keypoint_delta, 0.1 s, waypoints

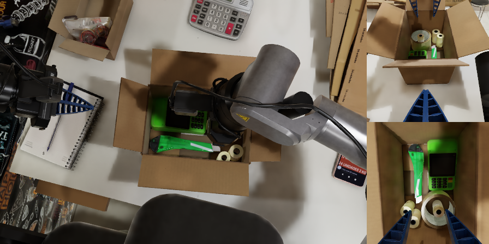R 63 935 187, -23 97 1, 9 1 100, 45. L -196 902 209, 84 53 -7, -8 0 -100, 0. Camera 1122, 0 98 19, 100 0 0

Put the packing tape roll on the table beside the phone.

R509517495499499507498498497 L500500500500501499500501499
